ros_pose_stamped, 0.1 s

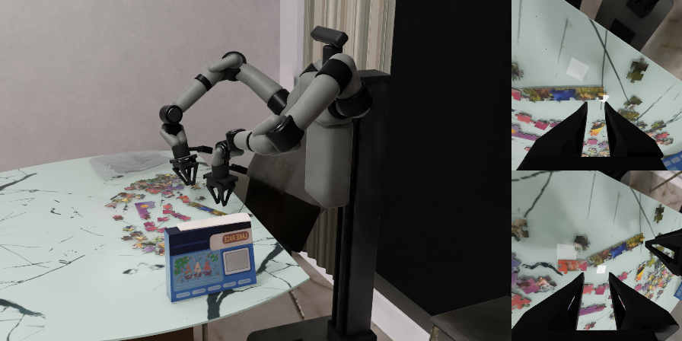R 384 -240 75, -17 29 -94, -16 93 32, 39. L 317 -102 46, 0 1 -100, -46 89 0, 27. Camera 857 1623 814, -34 -88 -34, -93 36 0
right_pose: {position: {x: 0.3842, y: -0.2396, z: 0.0745}, orientation: {x: 0.094, y: -0.981, z: -0.154, w: 0.070}}
right_gripper: {position: 0.0392}
left_pose: {position: {x: 0.3167, y: -0.1017, z: 0.0463}, orientation: {x: -0.239, y: 0.971, z: 0.002, w: 0.001}}
left_gripper: {position: 0.0275}

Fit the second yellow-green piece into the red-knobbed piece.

right_pose: {position: {x: 0.3852, y: -0.2386, z: 0.0774}, orientation: {x: 0.094, y: -0.981, z: -0.158, w: 0.064}}
right_gripper: {position: 0.0401}
left_pose: {position: {x: 0.3195, y: -0.1034, z: 0.0714}, orientation: {x: -0.242, y: 0.970, z: -0.003, w: 0.000}}
left_gripper: {position: 0.0334}
